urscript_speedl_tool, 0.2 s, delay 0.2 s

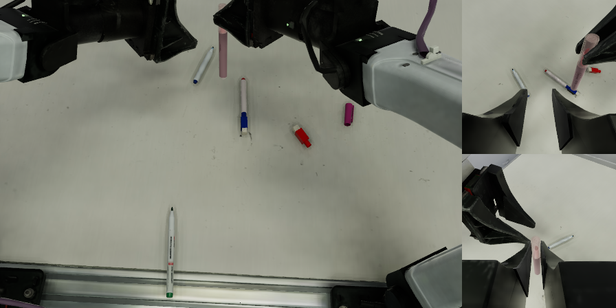R -4 499 464, -75 25 61, 66 28 70, 13. L -70 552 477, 77 40 50, 59 -16 -79, 38. Camera 704, 0 90 44, 100 -1 0

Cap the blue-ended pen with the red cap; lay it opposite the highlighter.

speedl(in_tool([-0.003, 0.113, -0.011, -0.60, -0.60, 0.92]), a=5) # right
rq_move(255) # right
speedl(in_tool([0.040, -0.051, 0.128, 0.62, -0.93, -0.52]), a=5) # left
rq_move(142) # left
